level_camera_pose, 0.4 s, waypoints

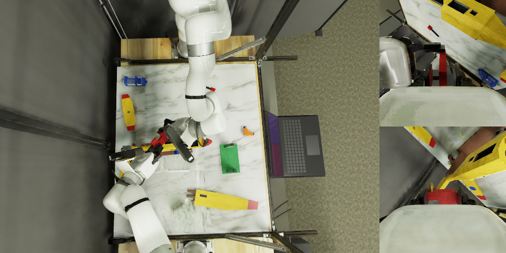R -110 1058 144, -76 64 -9, 50 50 -71, 53. L -137 1025 89, 40 58 70, -77 64 -9, 32. Camera 1284, 0 98 17, 100 0 0
R473764286424564491550550429053 L466756272540558570423564491032

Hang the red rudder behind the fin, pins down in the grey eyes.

R473764286424564491550550430013 L469761278540558570423564491032
